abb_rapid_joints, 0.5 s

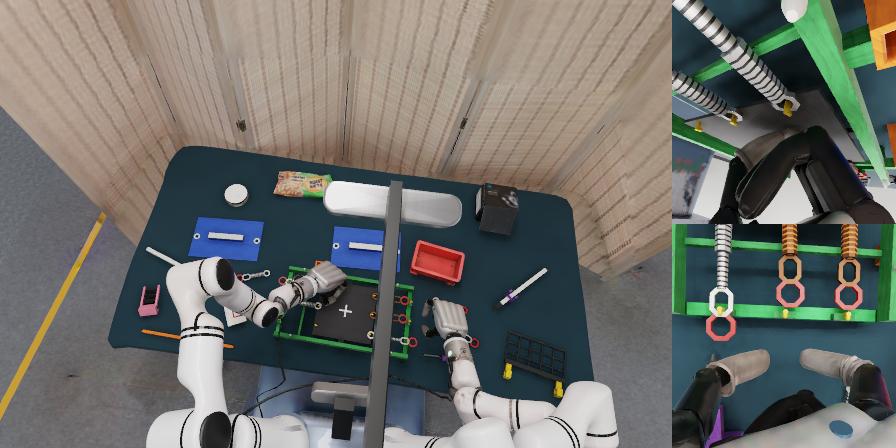R joints 22 -83 15 -123 -39 72 -54, 327 -209 89, 7 33 -94, 100 -3 6, 23, tips 14 95 117, 4 120 150, -8 77 94, -25 82 78, -43 75 77. L joints -82 -84 11 -92 38 41 16, 373 42 59, -45 -42 -79, 80 -58 -14, 0, tips 14 98 105, 43 104 136, 34 76 79, 51 74 70, 61 80 51. Camera 14 26 1205, 46 3 -89, 10 -99 2
T_ROB_R: MoveAbsJ [22.1,-83.1,14.9,-123.2,-39.2,72.4,-54.3], vmax, fine, tool0;
T_ROB_R: g_MoveTo 23.1;
T_ROB_R: Set_thumb [14.0,95.3,117.2];
T_ROB_R: Set_index [4.5,119.7,149.9];
T_ROB_R: Set_middle [-8.0,77.5,94.0];
T_ROB_R: Set_ring [-24.7,81.7,77.5];
T_ROB_R: Set_little [-43.1,75.4,77.0];
T_ROB_L: MoveAbsJ [-81.6,-83.8,10.7,-92.4,37.9,40.7,15.6], vmax, fine, tool0;
T_ROB_L: g_MoveTo 0.2;
T_ROB_L: Set_thumb [13.5,98.1,104.9];
T_ROB_L: Set_index [42.7,104.2,135.9];
T_ROB_L: Set_middle [34.2,75.7,78.8];
T_ROB_L: Set_ring [51.0,74.5,69.9];
T_ROB_L: Set_little [60.8,80.4,51.2];

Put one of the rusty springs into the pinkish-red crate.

T_ROB_R: MoveAbsJ [33.1,-97.1,21.7,-118.3,-31.0,82.2,-62.3], vmax, fine, tool0;
T_ROB_R: g_MoveTo 29.0;
T_ROB_R: Set_thumb [14.0,95.5,116.7];
T_ROB_R: Set_index [4.5,119.1,149.7];
T_ROB_L: g_MoveTo 0.0;
T_ROB_L: Set_thumb [13.8,98.0,105.7];
T_ROB_L: Set_index [42.7,104.0,135.8];
